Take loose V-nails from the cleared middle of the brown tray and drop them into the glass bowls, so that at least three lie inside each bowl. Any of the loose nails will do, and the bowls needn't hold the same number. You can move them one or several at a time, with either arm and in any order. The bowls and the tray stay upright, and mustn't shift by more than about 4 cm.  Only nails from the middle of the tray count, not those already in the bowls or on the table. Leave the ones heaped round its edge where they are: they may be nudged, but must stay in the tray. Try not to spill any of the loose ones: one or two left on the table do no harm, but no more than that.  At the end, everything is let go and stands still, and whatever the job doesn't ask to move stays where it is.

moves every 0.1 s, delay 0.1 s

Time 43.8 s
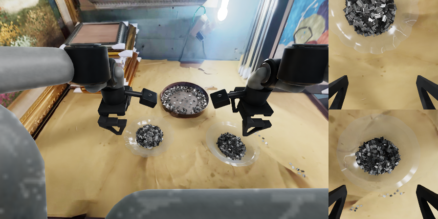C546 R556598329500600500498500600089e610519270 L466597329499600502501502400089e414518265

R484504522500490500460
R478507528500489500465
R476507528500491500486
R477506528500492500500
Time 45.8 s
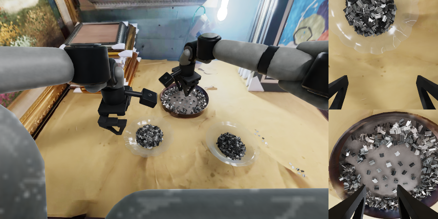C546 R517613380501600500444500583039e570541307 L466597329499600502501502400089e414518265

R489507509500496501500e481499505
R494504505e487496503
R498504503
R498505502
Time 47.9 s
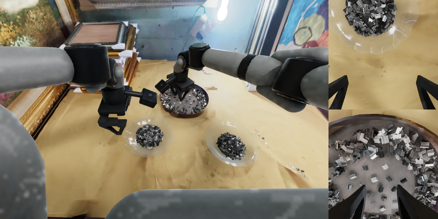C546 R514622383501600500442501581039e561545309 L466597329499600502501502400089e414518265

R501505501
R501505501
R501506501
R501504501
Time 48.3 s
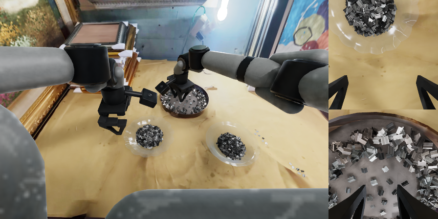C546 R514624384501600500442500582039e561546309 L466597329499600502501502400089e414518265

R501504501
R501504501
R500506500
R501506500
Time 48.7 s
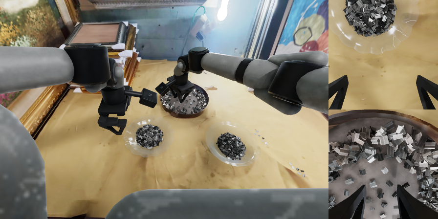C546 R514626384501600500443500582039e560546309 L466597329499600502501502400089e414518265

R500506500
R500505501
R500504500
R500505500
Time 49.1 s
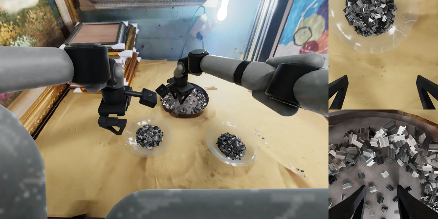C546 R514628384501600500443500582039e559547310 L466597329499600502501502400089e414518265

R501506500
R500505500
R500500500
R500500500
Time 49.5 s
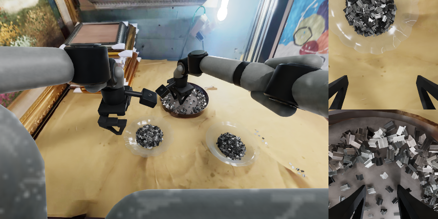C546 R514628384501600500443500582040e559548310 L466597329499600502501502400089e414518265

hold
hold
R500500500500500500483
R501500500499500500483
R501500500499500500485
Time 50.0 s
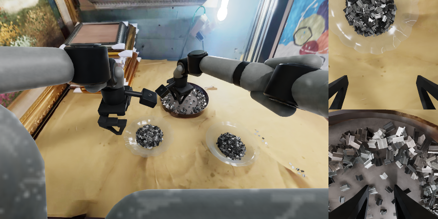C546 R514628384500600500443500582021e559548310 L466597329499600502501502400089e414518265

R501500500500500500495
hold
hold
hold
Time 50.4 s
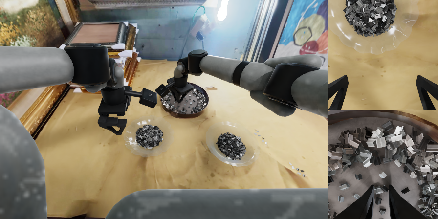C546 R514628384500600500443500582018e559548310 L466597329499600502501502400089e414518265

hold
R499500499500500500490
R499500499500500500490
R500500500500500500491
R501501500500500500491
R501501500500500500492
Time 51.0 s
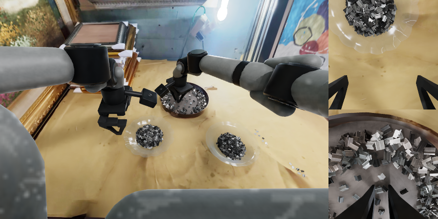C546 R513627384500600500442500582016e559547310 L466597329499600502501502400089e414518265

R501494500
R501487500
R501473500
R500460501
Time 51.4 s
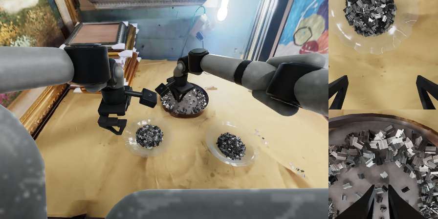C546 R513621384499600499442500582016e561545310 L466597329499600502501502400089e414518265

R500471502
R501490501
R502503498
R502503498
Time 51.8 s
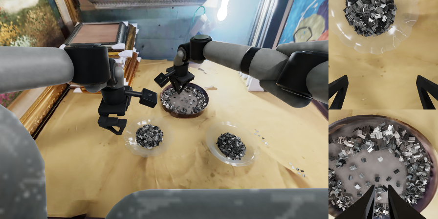C546 R513616384500600501442499581016e563542309 L466597329499600502501502400089e414518265

hold
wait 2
R507497490
R514494479
R522494475
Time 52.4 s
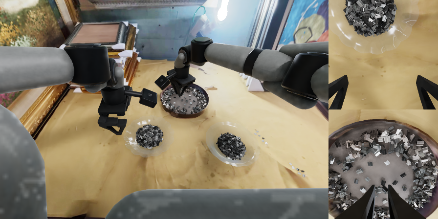C546 R516616377500600498442501581016e570540307 L466597329499600502501502400089e415518265

R526492477
R525495477 Le504492500
R523496476 Le505490500
R523497475 L500497502
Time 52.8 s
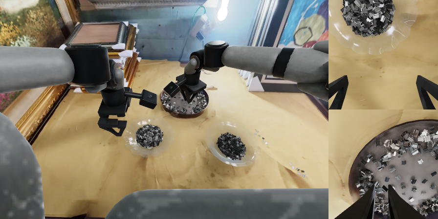C546 R524615368500600499442501581016e581536302 L465598327499600500501500400089e415517265

R521497476 L500498502
R522498476
R522497474
R521497475
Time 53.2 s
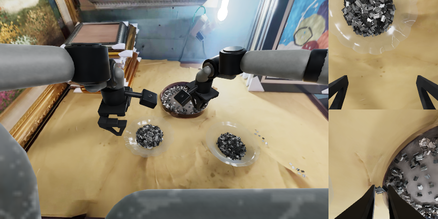C546 R534615355500600499442501581016e592530294 L466597329499600502501502400089e416516265

R521497476 Le505492500
R521497475 Le505491500
R520498475 L501498501
R521499475 L507500508501502500460
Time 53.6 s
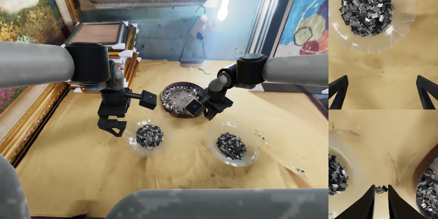C546 R542615344500600499442501581016e600525285 L466598328499600501500501400082e417515267

R522498474 L513503513500504500460
R520498475 L516505515500505500466
R520503477 L520506517499506500486
R519508477 L525508521499506500500
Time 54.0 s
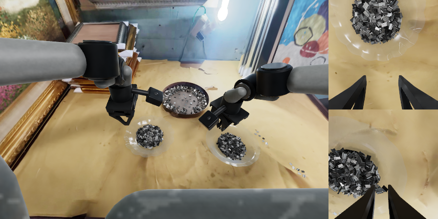C546 R550615334500600499443501582016e605522277 L471599334499600502495502400039e419517273

R518510476 L526507523499505500500
R512507485 L527508521499506500500
R506505493 L526508522500506500500
R503504495 L526508521499506500500
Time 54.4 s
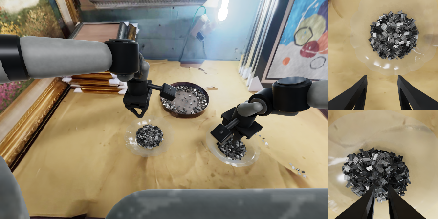C546 R556619327501600499444501583016e608520271 L481602344500600502488502401039e425522283

R500502496501498501524 L526507521499506501500
R500500500501499500524 L527507523500506501500
R498499502501499500517 L526507521500506500500
R498495502501499500540 L526507521499506500500
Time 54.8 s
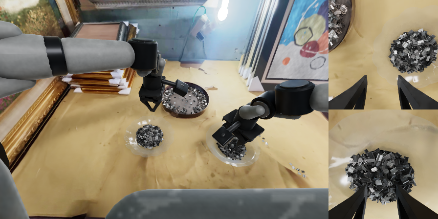C546 R557620326501600499444501583039e608519270 L491605354500600502481502402039e433527293

R498490502501499500540 L526508522499506501500
R497488501501499501537 L526507522500506501500
R499480502501499501517 L528507521500506501500
R499474502500499500507 L527507522499506501500
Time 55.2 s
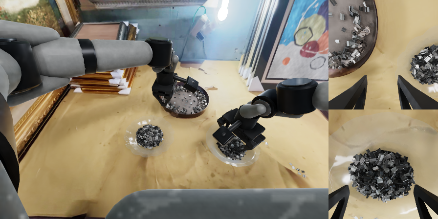C546 R557617324501600498444502583088e608518269 L501608364500600502474501403039e443532300

R498471504 L526507520499506500500
R497472505 L527507520500506500500
R498474502 L527507522500506501500
R498475503 L527506521500506501500
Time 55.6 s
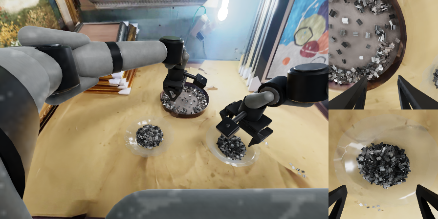C546 R557607325501600498444502583088e608514265 L510611374500600501467501405039e454537305

R498484503 L525510517500506501500
R498493503 L520513513500505501500
R497497501 L516514509499504501500
R497498501 L513510508499504501500
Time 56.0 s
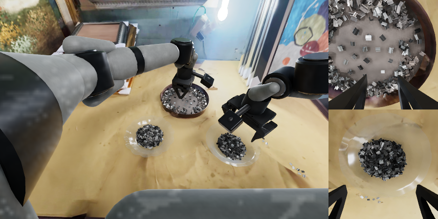C546 R557603326501600499444502583088e608512263 L518616381500600501462500408039e466541308

R497498501 L511507507500504501500
R497498501 L507502503
R498498502 L504503501
R499498501 L501504502
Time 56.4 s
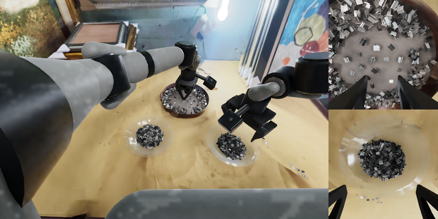C546 R556603326501600499443501582088e608512263 L521618382500600500460500408039e471543309

L501506502
L501504502
L502503502
L502502503
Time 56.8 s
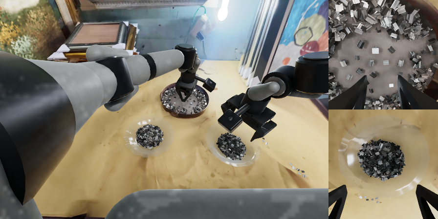C546 R556603326501600499443501582088e608512263 L520621382499600499460499408039e472544309

L501503503
L501502503
L501500502
L501498502
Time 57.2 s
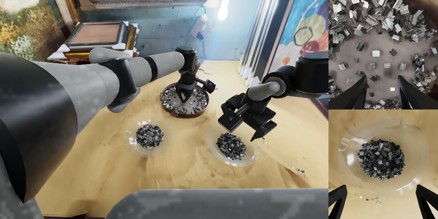C546 R556603326501600499443501582088e608512263 L521623382499600499460499408039e473545309

L501497502
L501497502
L501497502
L501498502
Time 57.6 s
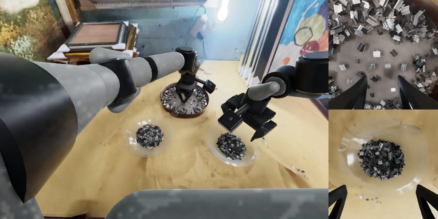C546 R556603326501600499443501582088e608512263 L521622382500600500460500408039e473545309

hold
hold
hold
hold
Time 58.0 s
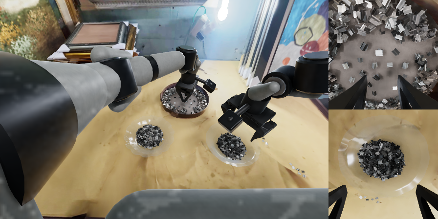C546 R556603326501600499443501582088e608512263 L521622383499600501459500409039e473545309

hold
L501501498
L502503497
L502504498
L504504498500501499500
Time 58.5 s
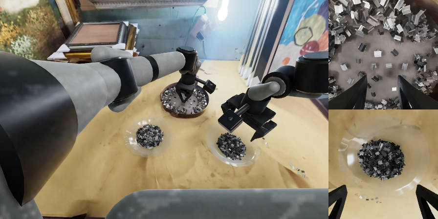C546 R556603326501600499443501582088e608512263 L521623382499600501459500409039e473545309

L505505497
L504505496
L503506497
L503506499
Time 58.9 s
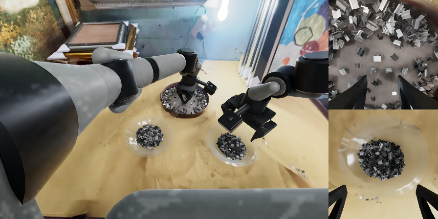C546 R556603326501600499443501582088e608512263 L523624381500600500458500409039e474546309

L501506499
L500505500
L498506501
L499507501
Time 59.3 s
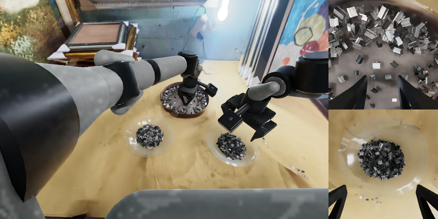C546 R556603326501600499443501582088e608512263 L523627381500600500458500409039e474547309

L500505500
L501504500
L500505501
L500505500
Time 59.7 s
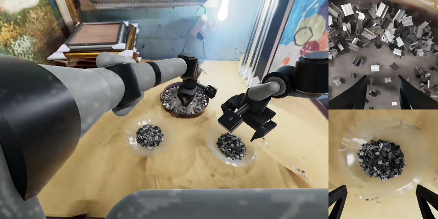C546 R556603326501600499443501582088e608512263 L523628381499600501458500409039e475547309

L500500500
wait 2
L499499499
hold
L501498500500500500481
L499500500500500500481
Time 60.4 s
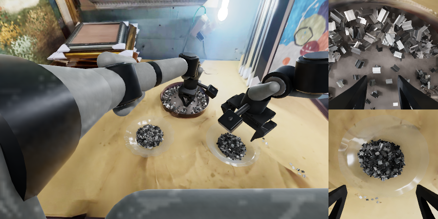C546 R556603326501600499443501582088e608512263 L524627381500600501457501410030e475547309

L499500500500500500485
L499500500500500500495
hold
hold
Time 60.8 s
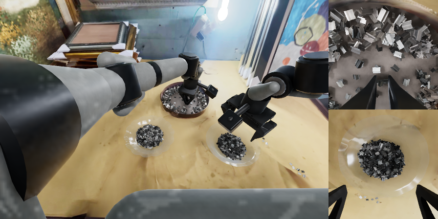C546 R556603326501600499443501582088e608512263 L524627381500600501457501410014e475547309

hold
hold
L500500500500500500494
L500500500500500500494
L500500500500500500495
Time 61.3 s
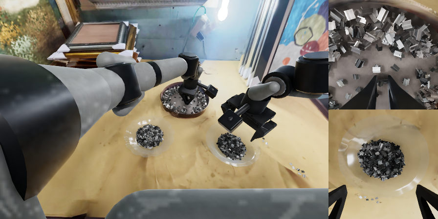C546 R556603326501600499443501582088e608512263 L524627381500600501457501410013e475547309

L500500500500500500495
hold
L500493500500500500504
L500487500
L499472500
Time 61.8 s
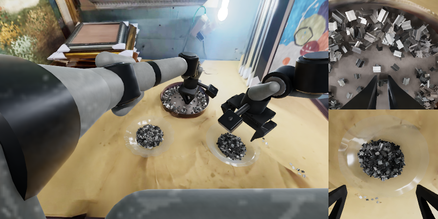C546 R556603326501600499443501582088e608512263 L524623381500600501457501410013e473545309

L498462500
L498473502
L498491501
L499502498
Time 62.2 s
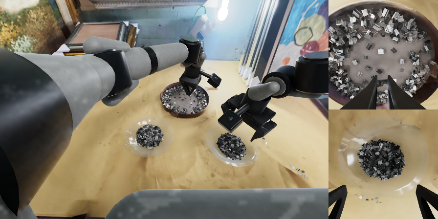C546 R556603326501600499443501582088e608512263 L524614382500600502456502410013e471541309

L499502498
L499502498
L499502498
L499502499
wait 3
L492498490
L484496480
L475495477
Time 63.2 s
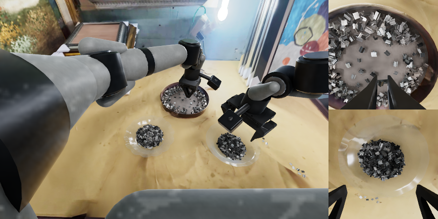C546 R556603326501600499443501582088e608512263 L521615374500600499456499410013e464540308

L470494480
L473496481
L474497480
L474497478
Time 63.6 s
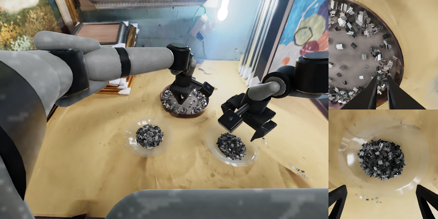C546 R556603326501600499443501582088e608512263 L513614365500600500456500410013e452537304

L475497479
L475498480
L475497478
L476498479
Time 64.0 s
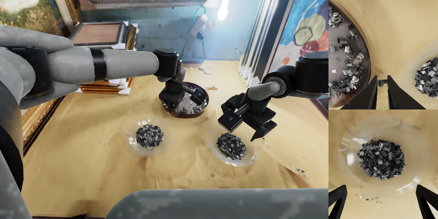C546 R556603326501600499443501582088e608512263 L504614355500600500456500410013e441533298

L475498479500499500500
L475498478
L477499479
L477504479
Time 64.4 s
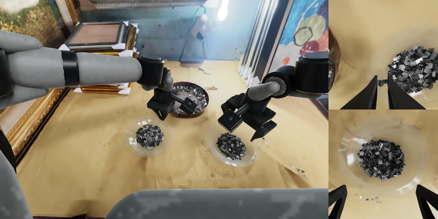C546 R556603326501600499443501582088e608512263 L493615343500600499456499410013e431529291

L477508478
L479510479
L484508487
L489507492
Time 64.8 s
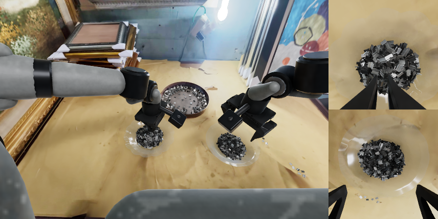C546 R556603326501600499443501582088e608512263 L486618335500600499457499410013e426527285

L495504497502500500528
L499501500501500500528
L502498503502501500518
L501498503
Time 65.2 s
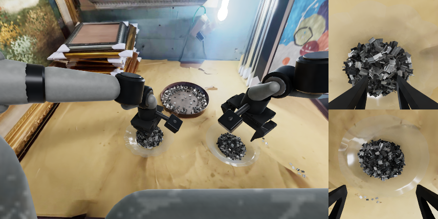C546 R556603326501600499443501582088e608512263 L485620334499600498458498409039e425527284

L501498503
L501499503
L501499502
L500493501501500500540
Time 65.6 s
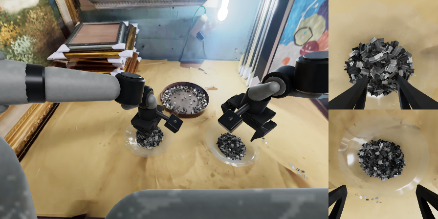C546 R556603326501600499443501582088e608512263 L485619334499600499457499410039e425526284

L500487501500500500540
L500474501500500500537
L499465500500499500518
L500460503501500499508
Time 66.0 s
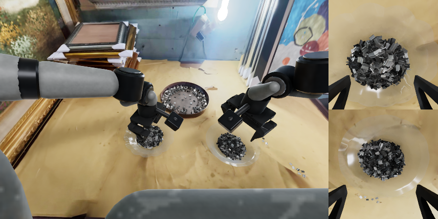C546 R556603326501600499443501582088e608512263 L486610334499600500457500410089e424522281

L499463503
L498479501
L500491501
L501499499
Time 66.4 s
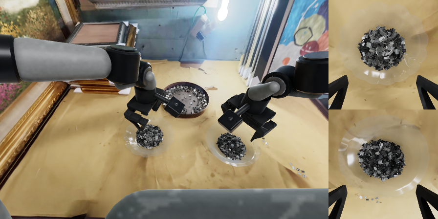C546 R556603326501600499443501582088e608512263 L485602335499600501457501410089e424518279

hold
hold
hold
hold
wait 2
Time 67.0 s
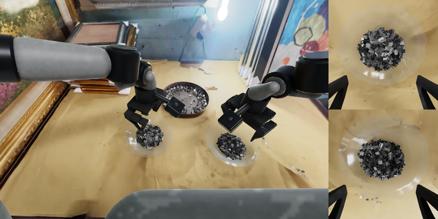C546 R556603326501600499443501582088e608512263 L485602335499600501457500410089e424518279

hold
hold
hold
hold
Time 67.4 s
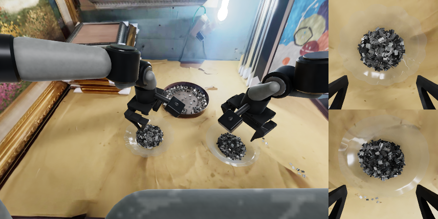C546 R556603326501600499443501582088e608512263 L485602335500600501457500410089e424518279

hold
hold
hold
hold
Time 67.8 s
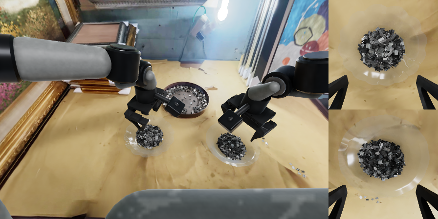C546 R556603326501600499443501582088e608512263 L485602335500600501457500410089e424518279

hold
hold
hold
